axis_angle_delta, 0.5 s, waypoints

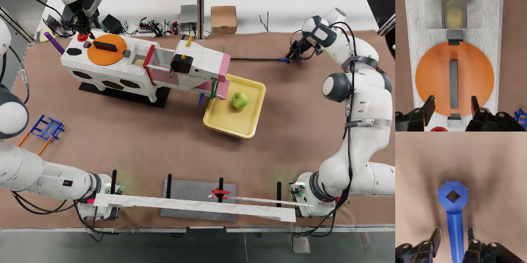R 785 -550 16, 1 34 -94, -100 4 0, 38. L 583 441 434, 0 0 -100, -97 25 0, 51. Camera -85 10 1040, 35 2 -94, 0 -100 -2

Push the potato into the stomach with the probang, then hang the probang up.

right position: -0.3 0.1 -0.1; rotation: 0.50 0.86 0.10 0.5; gripper: 3.8
left position: 0.0 0.0 0.0; rotation: -0.20 -0.18 -0.96 0.3; gripper: 5.1
